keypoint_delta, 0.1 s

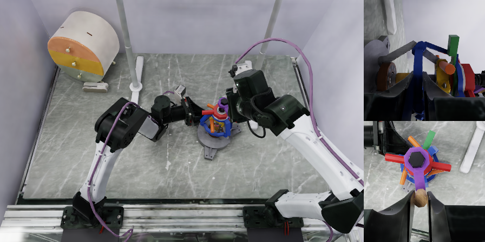R 186 696 450, -19 71 68, 96 -2 28, 18. L 133 855 531, 96 1 27, 0 -100 1, 12. Camera 954, 3 86 51, 100 -4 0

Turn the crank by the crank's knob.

R489501500516501502482502492 L500500500500512500500488500
